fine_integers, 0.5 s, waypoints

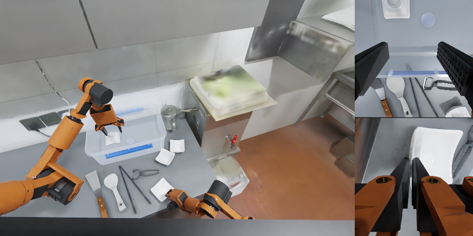R 327 45 34, 40 41 -82, 57 59 57, 3. L 569 317 201, 18 5 -98, 29 -96 0, 60. Base. Camera 53 -3 846, 69 1 -73, 1 -100 0
32699,4484,3390,10505,25933,8154,264,56858,31700,20120,-30677,-4519,-2978,6032,0,0,0

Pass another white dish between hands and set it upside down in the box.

31645,3787,6867,10408,25964,8135,0,55878,30894,20677,-31970,-4653,-3100,6168,-21,17,7
